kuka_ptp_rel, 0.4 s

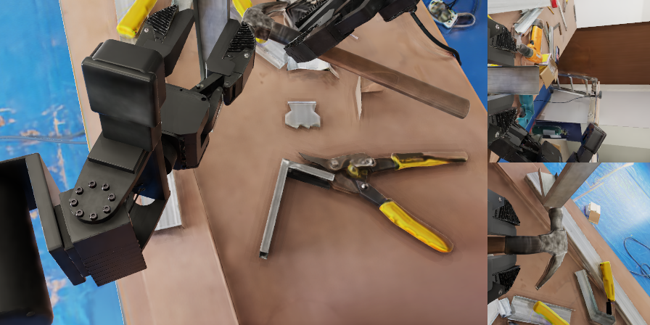R joints -85 -52 61 -92 -79 74 30, 513 -135 163, 16 66 -74, 77 -55 -32, 23. L joints -89 55 -91 -138 90 5 49, 486 -17 268, 83 -54 -16, -55 -84 -1, 35. Camera 150 48 678, 39 -12 -91, -29 -96 0

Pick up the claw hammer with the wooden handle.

R: PTP_REL {A1 0.50, A2 -9.52, A3 2.27, A4 -13.53, A5 1.33, A6 -3.27, A7 2.28}
R: GRIP(0.0)
L: PTP_REL {A1 3.08, A2 -3.79, A3 -1.77, A4 1.25, A5 -4.20, A6 -2.19, A7 5.79}
L: GRIP(0.0)
